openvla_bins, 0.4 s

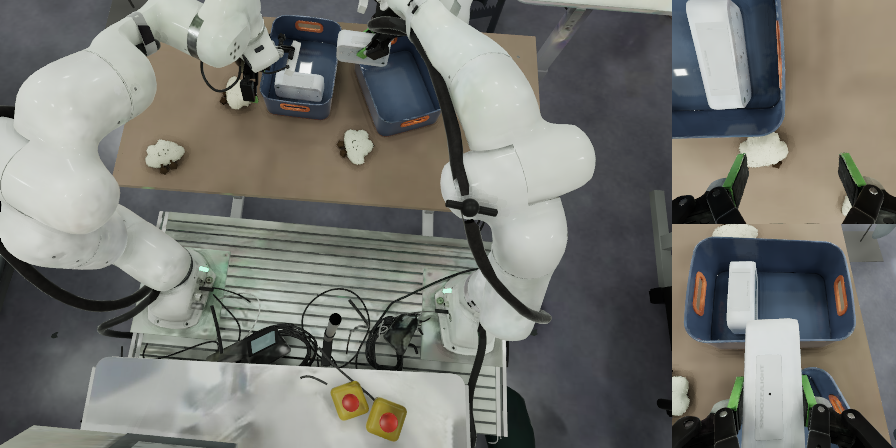R 71 -457 1101, -59 14 79, 14 -95 28, 47. L -199 -349 1091, -1 28 96, -12 95 -28, 82. Camera 1115, 1 -28 -96

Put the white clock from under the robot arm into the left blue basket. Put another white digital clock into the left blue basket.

76 107 133 129 128 127 24 105 146 122 128 128 128 255
